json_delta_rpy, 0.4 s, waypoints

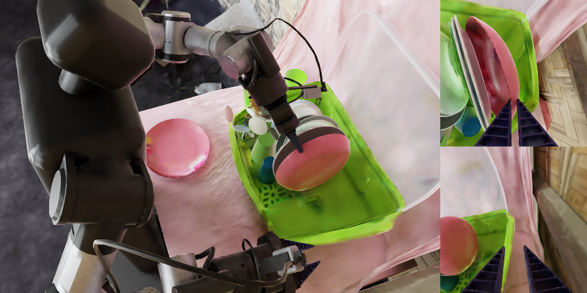R 327 -415 298, 96 -4 -29, -9 -99 -15, 31. L 447 -162 251, 32 -68 -66, -32 -73 60, 10. Camera 88 -497 1026, 19 47 -86, 93 -38 0

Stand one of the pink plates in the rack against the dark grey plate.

{"right": {"position": {"x": 0.0, "y": 0.1, "z": -0.1}}, "left": {"position": {"x": -0.1, "y": 11.6, "z": -3.5}, "rotation": {"roll": 8.3, "pitch": -0.6, "yaw": 5.3}, "grip": 0.24}}
